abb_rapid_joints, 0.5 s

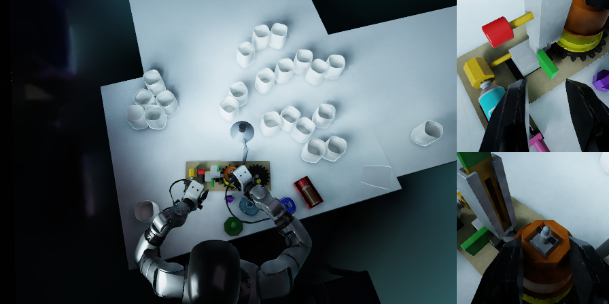R joints -39 -36 31 -6 48 38 -1, 362 -39 93, 66 55 -50, 64 -77 -1, 34. L joints -27 41 -11 -34 -64 72 22, 299 76 95, 65 -42 -64, -54 -84 0, 30. Camera 77 -22 1150, 33 0 -94, -1 -100 0
T_ROB_R: MoveAbsJ [-39.0,-36.0,31.1,-6.3,47.9,38.4,-1.2], vmax, fine, tool0;
T_ROB_R: g_MoveTo 34.0;
T_ROB_L: MoveAbsJ [-26.7,41.5,-11.0,-33.7,-63.9,71.9,22.2], vmax, fine, tool0;
T_ROB_L: g_MoveTo 30.3;

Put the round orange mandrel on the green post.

T_ROB_R: MoveAbsJ [-47.0,-39.9,21.8,-16.2,63.7,56.1,-10.5], vmax, fine, tool0;
T_ROB_R: g_MoveTo 0.0;
T_ROB_L: g_MoveTo 30.0;
